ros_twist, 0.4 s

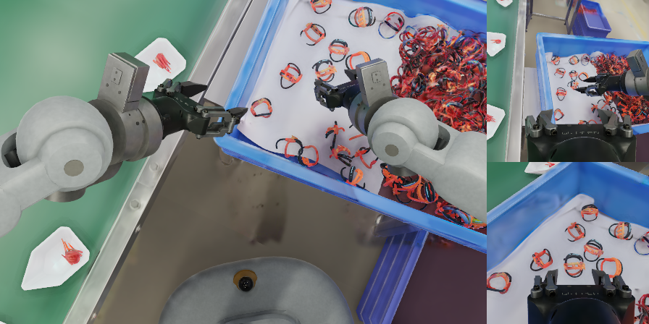R 501 -224 59, 58 9 -81, 16 -99 0, 57. L 430 -15 275, 29 -59 -75, -65 -70 29, 76. Camera 205 -6 1055, 16 -3 -99, -16 -99 0

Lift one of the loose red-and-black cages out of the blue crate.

right_twist: {linear: {x: 0.028, y: 0.006, z: -0.040}, angular: {x: 0.01, y: 0.00, z: 0.00}}
right_gripper: {position: 0.057}
left_twist: {linear: {x: 0.000, y: 0.000, z: 0.000}, angular: {x: 0.00, y: 0.00, z: 0.00}}
left_gripper: {position: 0.075}
